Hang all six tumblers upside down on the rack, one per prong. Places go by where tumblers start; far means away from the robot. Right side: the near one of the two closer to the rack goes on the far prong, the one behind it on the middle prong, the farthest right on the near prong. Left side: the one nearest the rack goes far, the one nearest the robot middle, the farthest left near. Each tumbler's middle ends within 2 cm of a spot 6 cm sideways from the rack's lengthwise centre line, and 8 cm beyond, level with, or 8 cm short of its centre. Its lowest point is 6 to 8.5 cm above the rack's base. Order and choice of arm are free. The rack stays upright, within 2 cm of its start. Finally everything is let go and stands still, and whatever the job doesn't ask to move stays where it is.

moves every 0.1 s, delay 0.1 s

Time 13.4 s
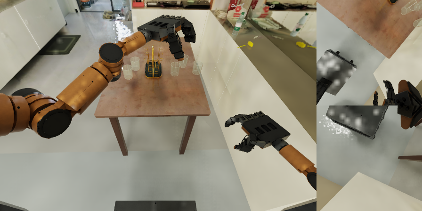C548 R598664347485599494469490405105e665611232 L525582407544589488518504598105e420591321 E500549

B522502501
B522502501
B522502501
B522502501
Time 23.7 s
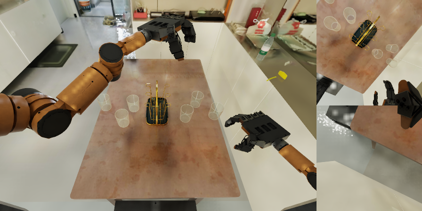C548 R604665343485599494470490405105e671612229 L531584403544589489517504598105e426592316 E500549

B522502500
B522502501
B522501500
B522501500
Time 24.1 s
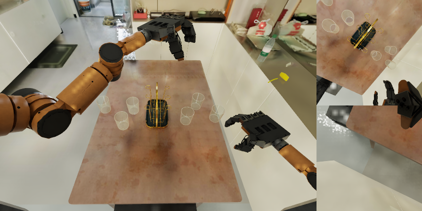C548 R601666347485599494469490405105e667613232 L527584407544589488518504598105e422592321 E500549

B521501500
B521501500
B521501500
B521502500
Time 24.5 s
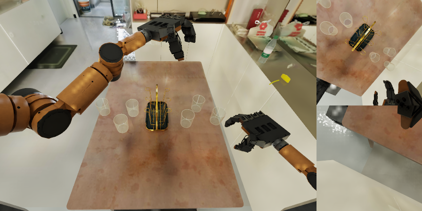C549 R599664338484599495467490406105e663611222 L527582400544589487520504598105e420591317 E500549

B521502500
B521502500
B522502500
B522501500
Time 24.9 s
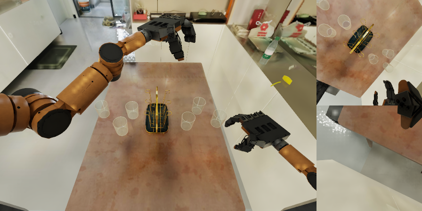C548 R600659340485599494469490406105e666606225 L527577400544589488518504598105e421586315 E500549

B522501500
B522501500
B521501500
B521501500
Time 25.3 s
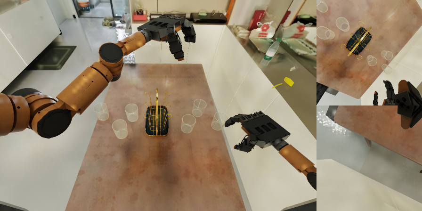C548 R601666343485599494468490406105e667613228 L529585403544589488518504598105e423593318 E500549

B521502500
B521502500
B521502500
B521501500
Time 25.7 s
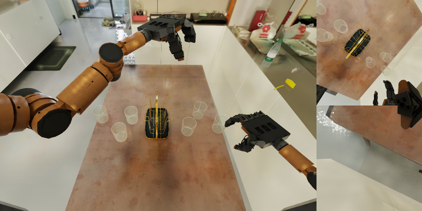C548 R599665346485599494469490405105e665611231 L525583406544589488518504598105e420591320 E500549

B521501500
B522501500
B522501500
B522502500
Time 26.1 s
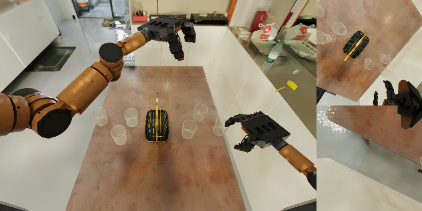C548 R605666345485599494469490406105e671613230 L532584405544589488518504598105e427592320 E500549

B522502500
B521502501
B521501500
B521501500
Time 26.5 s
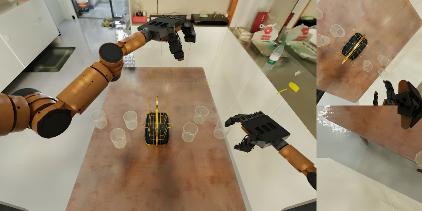C548 R604665345485599494469490405105e670612230 L530583404544589488517504598105e425591318 E500549

B521501500
B521501500
B522501500
B522502500
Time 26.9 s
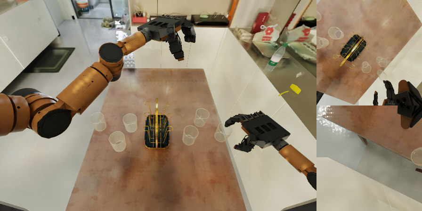C548 R601665345485599494470490405105e668612231 L527583404544589489517504599105e423591317 E500549

B522502500
B521502500
B521501500
B521501500
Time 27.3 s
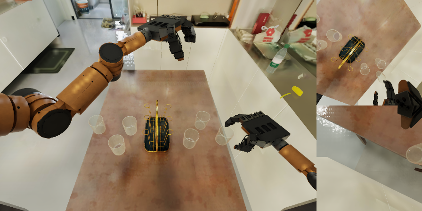C548 R600659346485599494470490405105e668606232 L526577405544589489516504599105e422585318 E500549

B521501500
B521501500
B522501500
B522502500
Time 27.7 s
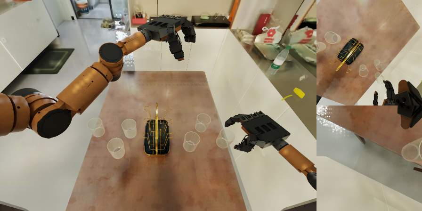C548 R605663346485599494469490406105e671610231 L531581406544589488518504598105e426589321 E500549

B522502500
B522502500
B516502500
B511501500
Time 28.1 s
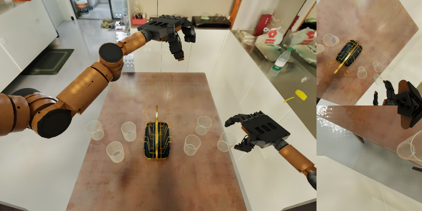C548 R601662343485599494469490406105e667609228 L527580403544589488518504598105e422589317 E500549

B507501500
hold
hold
hold
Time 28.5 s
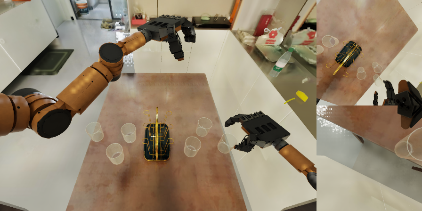C548 R599663342485599494470490405105e665610227 L525582401544589489517504598105e420590315 E500549

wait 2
R500506501
R499512502
R499513502
R500511502
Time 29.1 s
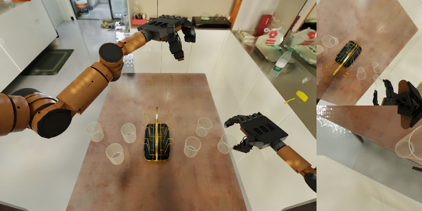C548 R599667342485599494470490405105e665611228 L525582401544589489517504598105e420590315 E500549

R500512501
R500513500
R500513500
R499513500
